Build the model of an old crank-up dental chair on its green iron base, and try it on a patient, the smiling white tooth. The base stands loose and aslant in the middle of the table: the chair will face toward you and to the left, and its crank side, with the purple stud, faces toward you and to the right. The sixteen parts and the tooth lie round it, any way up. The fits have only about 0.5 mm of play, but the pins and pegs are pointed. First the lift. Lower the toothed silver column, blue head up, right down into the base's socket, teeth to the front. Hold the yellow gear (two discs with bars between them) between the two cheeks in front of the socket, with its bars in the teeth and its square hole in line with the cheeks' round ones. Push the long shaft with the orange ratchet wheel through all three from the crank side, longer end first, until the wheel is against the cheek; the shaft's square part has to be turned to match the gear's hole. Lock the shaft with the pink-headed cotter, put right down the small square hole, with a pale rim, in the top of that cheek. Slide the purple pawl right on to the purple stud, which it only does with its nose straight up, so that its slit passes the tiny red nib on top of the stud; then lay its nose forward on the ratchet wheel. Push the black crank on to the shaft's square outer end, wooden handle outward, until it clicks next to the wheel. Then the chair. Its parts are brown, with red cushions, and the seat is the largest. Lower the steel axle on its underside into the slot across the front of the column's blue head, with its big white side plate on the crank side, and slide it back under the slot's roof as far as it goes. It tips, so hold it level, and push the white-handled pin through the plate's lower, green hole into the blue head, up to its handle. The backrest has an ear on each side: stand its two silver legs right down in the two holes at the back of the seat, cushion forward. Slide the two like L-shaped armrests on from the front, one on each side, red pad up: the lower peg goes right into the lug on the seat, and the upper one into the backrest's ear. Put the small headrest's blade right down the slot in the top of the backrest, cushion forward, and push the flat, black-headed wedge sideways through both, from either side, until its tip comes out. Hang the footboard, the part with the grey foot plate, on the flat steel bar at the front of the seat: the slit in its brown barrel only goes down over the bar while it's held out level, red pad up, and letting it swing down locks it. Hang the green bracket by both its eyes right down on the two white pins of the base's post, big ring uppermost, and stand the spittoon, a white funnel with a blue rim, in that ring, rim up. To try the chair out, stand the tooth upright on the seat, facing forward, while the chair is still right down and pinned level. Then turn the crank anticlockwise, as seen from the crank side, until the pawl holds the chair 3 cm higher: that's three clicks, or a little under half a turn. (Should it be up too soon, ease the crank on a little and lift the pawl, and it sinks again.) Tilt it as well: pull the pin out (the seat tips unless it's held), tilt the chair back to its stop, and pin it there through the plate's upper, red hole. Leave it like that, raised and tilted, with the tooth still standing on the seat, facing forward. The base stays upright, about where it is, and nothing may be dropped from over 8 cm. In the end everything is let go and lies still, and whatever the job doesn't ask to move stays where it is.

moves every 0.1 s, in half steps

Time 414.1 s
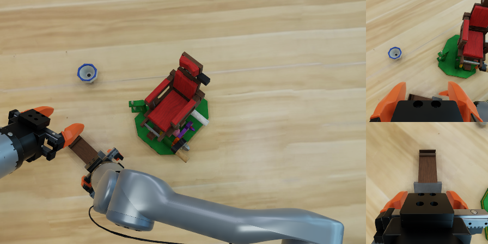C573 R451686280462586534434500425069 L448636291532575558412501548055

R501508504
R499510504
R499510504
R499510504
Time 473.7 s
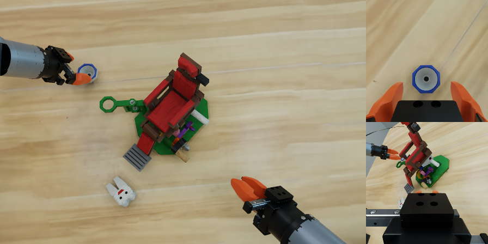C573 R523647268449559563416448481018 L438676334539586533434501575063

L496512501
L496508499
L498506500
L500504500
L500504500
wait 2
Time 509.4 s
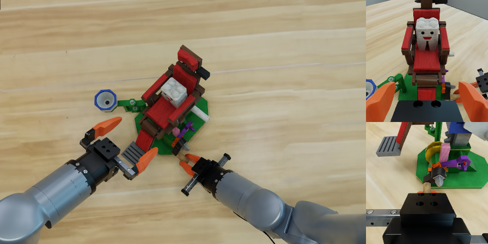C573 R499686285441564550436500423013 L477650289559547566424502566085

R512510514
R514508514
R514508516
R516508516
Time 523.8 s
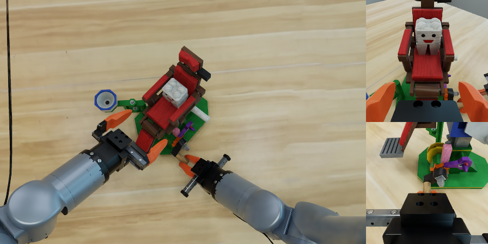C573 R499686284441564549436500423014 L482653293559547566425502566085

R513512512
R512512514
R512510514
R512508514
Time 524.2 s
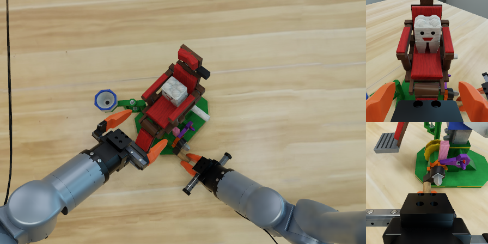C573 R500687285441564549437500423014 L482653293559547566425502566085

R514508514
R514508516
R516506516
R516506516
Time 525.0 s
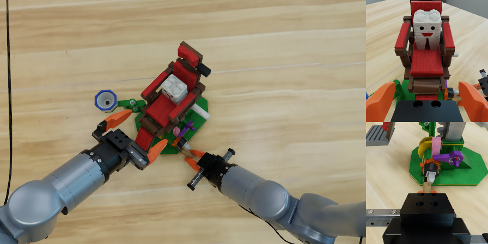C573 R502688287441565548437500423013 L482653293559547566425502566085

R514498516
R510498513
R509498511
R507498509
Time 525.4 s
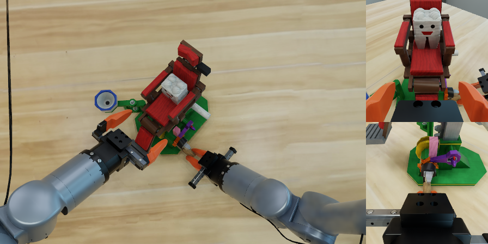C573 R503688288441565549437500423013 L482653293559547566425502566085

R507498509
R507498509
R507498509
R505498507
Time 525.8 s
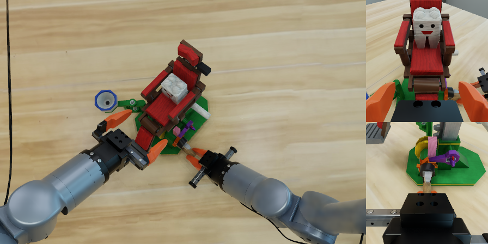C573 R503688289441565549436500423013 L482653293559547566425502566085

R505498507
R505498507
R505498507
R503498504
R503498504
R503498504
R503498504
R503498504
R503498504
R503498504
R501498504
R501498504
R503498504
R500498502500500500509
R498500500
R495500495
R493500493
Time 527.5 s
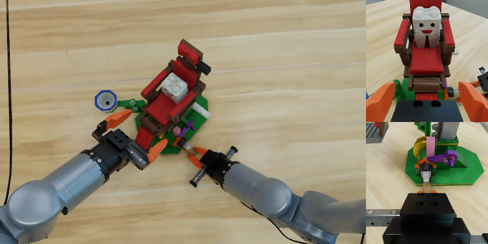C573 R503688289442565549436501423014 L482653293559547566425502566085

R491500491
R489498489
R488498486
R489498489
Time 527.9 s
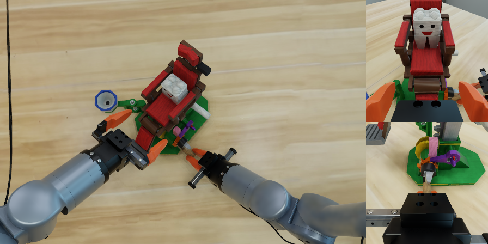C573 R503688288442565550435501424014 L482653293559547566425502566085

R491498491
R493498493
R493498493
R493498493
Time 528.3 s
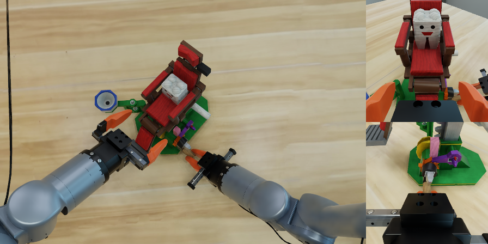C573 R502688288442565549435501424014 L482653293559547566425502566085

R493498493
R495498495
R496500498
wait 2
R500500500
R500502502
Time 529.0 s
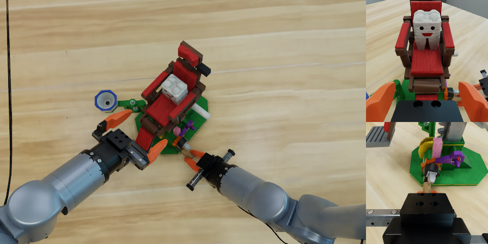C573 R502688287442565549436500423014 L482653293559547566425502566085

R500502502500500500515
R502502502500500500515
R504502501500500498508
R504504499
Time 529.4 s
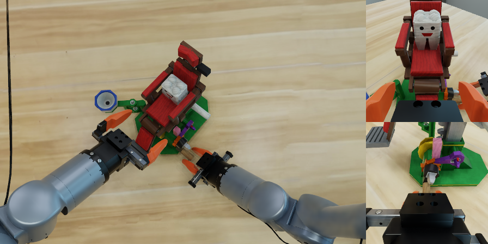C573 R502688287442565549436501423028 L482653293559547566425502566085

hold
hold
R507492495
R514484488
R516484486
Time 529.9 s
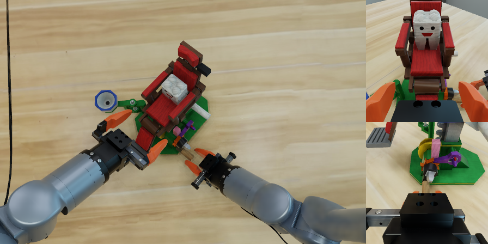C573 R503686286442565549436501423028 L482653293559547566425502566085

R514482488
R516480488
R516476488
R513482490
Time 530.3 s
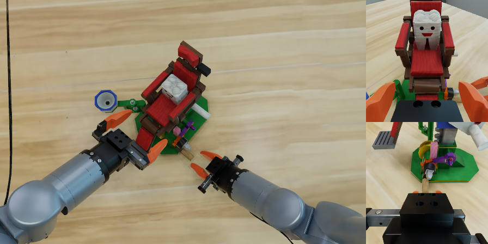C573 R507682284442565549436501423028 L482653293559547566425502566085

R510480497502500502500
R512478503502498502500
R513474508502498502500
R515474510501500504500
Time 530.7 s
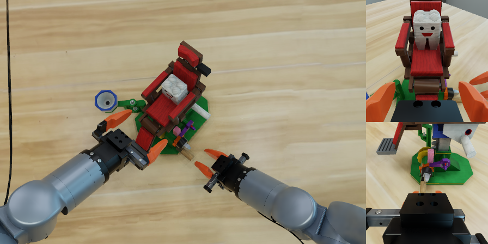C573 R509677284440563549437501422028 L482653293559547566425502566085

R515474508
R513478508502500502500
R511478511504502502500
R510478515501502504500
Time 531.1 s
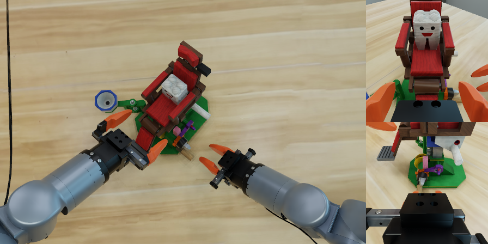C573 R511673286439561550437501423028 L482653293559547566425502566085

R510478517
R512478520
R510474519501502504500
R510474519501502506500
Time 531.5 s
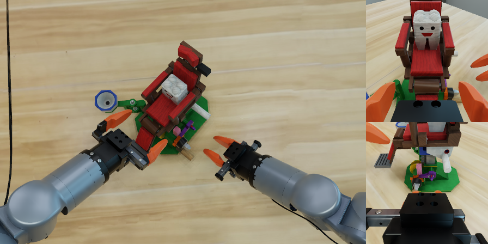C573 R513668290438560551436499423028 L482653293559547566425502566085

R510478519
R508486513
R504484517501500504500
R501484522
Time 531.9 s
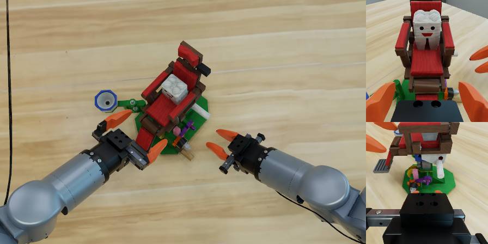C573 R514665293436558551437498422028 L482653293559547566425502566085

R504482529501502504500
R505482527
R505482525504500502500
R503484521
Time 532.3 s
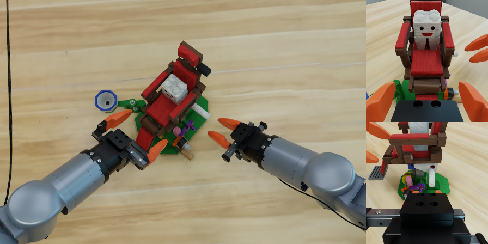C573 R514662298435556552437499422028 L482653293559547566425502566085

R500492514
R497498512500500502500
R495502509
R497504510502500500500
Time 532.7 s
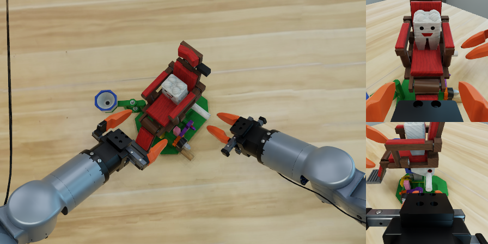C573 R514661300434555552437498422028 L482653293559547566425502566085

R495502509
R497506508
R497504508
R497504508
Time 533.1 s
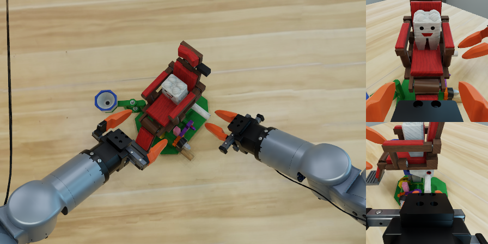C573 R513662301435555552437499422028 L482653293559547566425502566085

R497502508502500502500
R499502504
R502506500
hold
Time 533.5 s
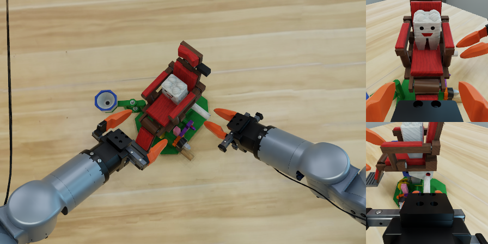C573 R512662302434553553437499422028 L482653293559547566425502566085

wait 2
R496504503 L503504504
R493508505 L507506509
R491508507 L509506509
R491506507 L509504509
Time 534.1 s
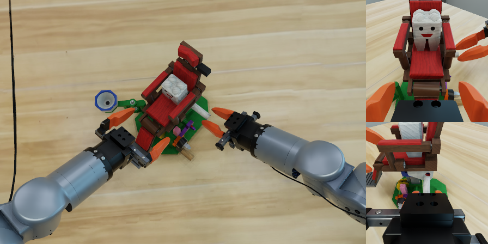C573 R511663303434554553437499422028 L483654295559547566425502566085

R494504503 L505504507
R496504503 L505504507
R494504503 L505506507
R493504505 L505506507
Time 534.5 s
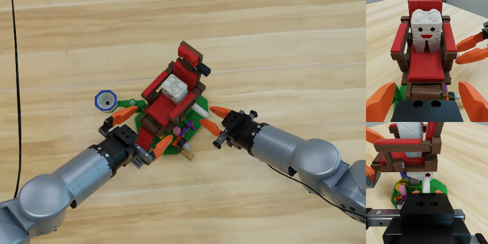C573 R510664304434554553437499422028 L484655296559547566425502566085

R493504505 L505506507
R491504505 L505504507
R494502503 L503504506
R494502503 L503504506
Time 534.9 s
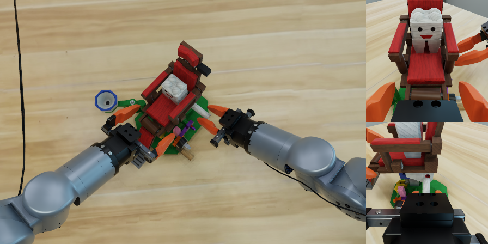C573 R509665305434554553437499422028 L485656297559547566425502566085

R494504503 L505504507
R494506503 L505504507
R494504503 L505504507
R492504503 L505506509
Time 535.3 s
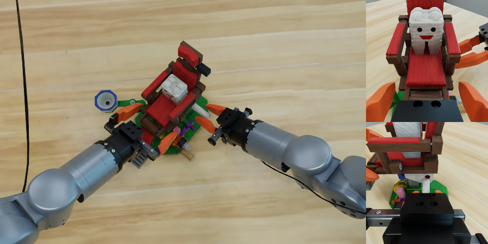C573 R508666306434554553437499422028 L486657298559547566425502566085

R494504503 L503504506
R496502499500502500473 L502502502500498500473
R498500500500502500472 L500500502500498500473
R498498498500500500487 L502500500500500500485
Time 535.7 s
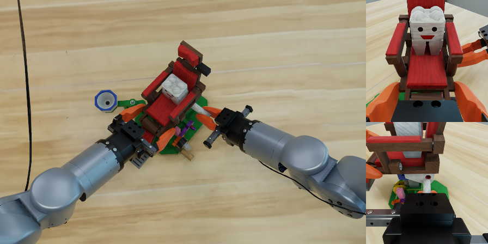C573 R507666306435554553437499423013 L486657299558547567424502565072

R498498500500500500489 L502500500500500500487
R498498500500500500489 L500500500500500500487
R500498500500500500489 L500500500500500500487
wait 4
R498500500504500502490
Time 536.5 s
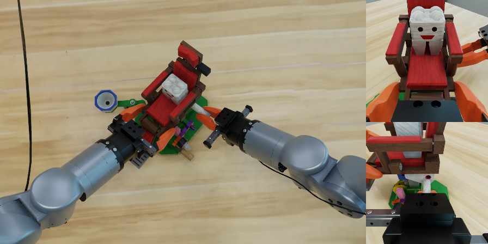C573 R507666306434554553437499423013 L486657299558547567424502565072

R498500500505500505490
R500502498
R504502497504500502490
R507502495
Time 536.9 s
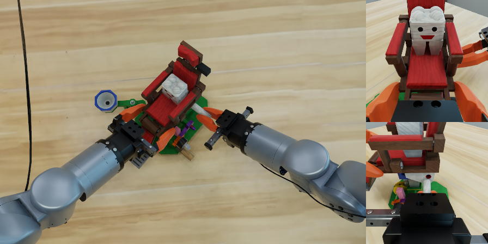C573 R508666306433551555436500423012 L486657299558547567424502565072

R507502493 L502498500498500502490
R507500493
R504500497 L500498500498500502490
L500498500498500504490
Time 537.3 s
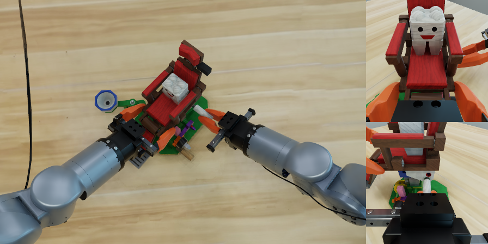C573 R509666305433551555436500423012 L486657299557549566424502565072

hold
hold
hold
hold
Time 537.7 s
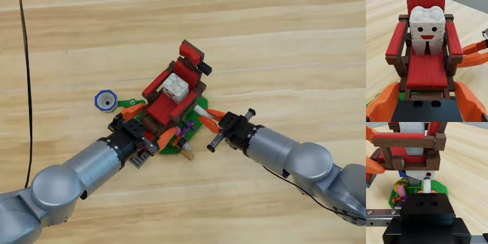C573 R509666305433551555436500423012 L486657299557550566424502565072

R502500498502500500490
R502500496504500501490
R507500495
R509500493
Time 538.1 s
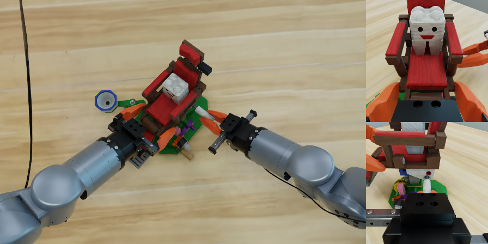C573 R510666304433550556436501423013 L486657299557550566424502565072

R509500491502500500490
R509500491
R509500493
R509500493
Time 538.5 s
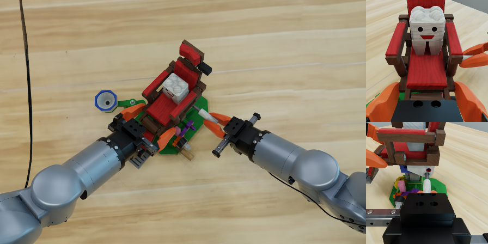C573 R511666303433549556436502423013 L486657299557550566424502565072

R509500493
R509500493
R507500493
R507500493
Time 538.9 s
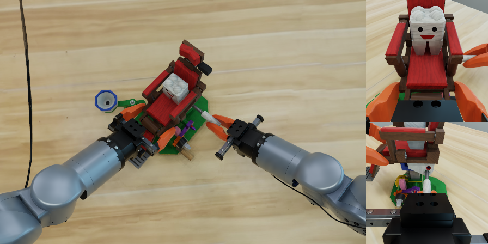C573 R513666302433549556436502423013 L486657299557550566424502565072

R509500493
R509502493
R509502493
R509502493
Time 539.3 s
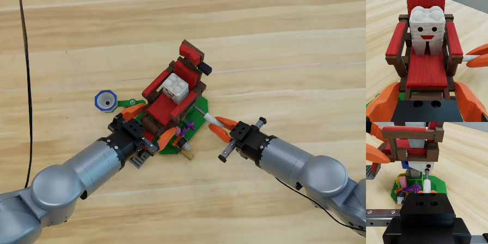C573 R514666301433549556436502423013 L486657299557550566424502565072

R509502493
R507502495
R504502499
hold
